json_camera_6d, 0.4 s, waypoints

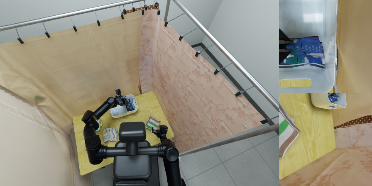R 184 323 1311, -13 -44 89, 99 -15 7, 107. L -150 118 1473, 20 26 94, 92 -39 -9, 9. Camera 1470, 0 -49 -87
{"right": {"position": [0.184, 0.323, 1.311], "rotation": [-0.098, -0.884, -0.457, 0.987, -0.147, 0.072], "gripper": 0.107}, "left": {"position": [-0.150, 0.118, 1.473], "rotation": [-0.343, -0.884, 0.319, 0.917, -0.389, -0.091], "gripper": 0.009}}

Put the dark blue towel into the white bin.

{"right": {"position": [0.184, 0.323, 1.311], "rotation": [-0.098, -0.884, -0.457, 0.987, -0.147, 0.072], "gripper": 0.107}, "left": {"position": [-0.216, 0.163, 1.508], "rotation": [-0.321, -0.893, 0.316, 0.945, -0.324, 0.046], "gripper": 0.000}}
